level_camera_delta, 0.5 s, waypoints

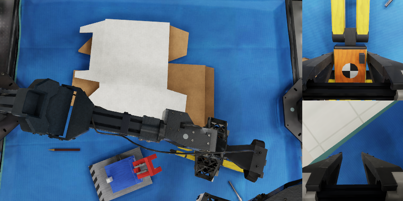R 150 659 -164, -28 89 -36, -81 -3 58, 31. L 184 743 11, 27 96 -10, -31 -1 -95, 48. Camera 789, 2 98 20, 100 -2 0

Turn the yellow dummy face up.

R500499500500500500499 L501513499500501500456
